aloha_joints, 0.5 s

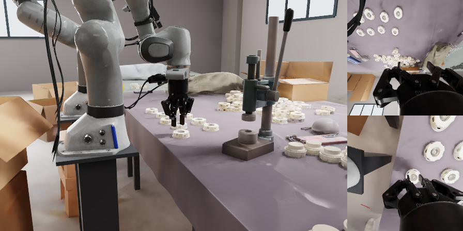R joints -23 -13 50 -175 39 163 63, 269 -185 51, 0 0 -100, 96 29 0, 36. L joints 2 -64 8 -160 4 126 8, 352 307 417, 51 0 -86, 1 100 0, 88. Camera -124 -1201 335, 34 91 -23, 94 -35 0
[0.033, -1.117, 0.146, -2.786, 0.073, 2.198, 0.142, 1.00, -0.404, -0.230, 0.869, -3.061, 0.673, 2.848, 1.093, 0.41]

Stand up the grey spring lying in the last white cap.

[0.033, -1.117, 0.146, -2.786, 0.073, 2.198, 0.142, 1.00, -0.495, -0.137, 0.895, -3.054, 0.577, 2.936, 1.125, 0.41]
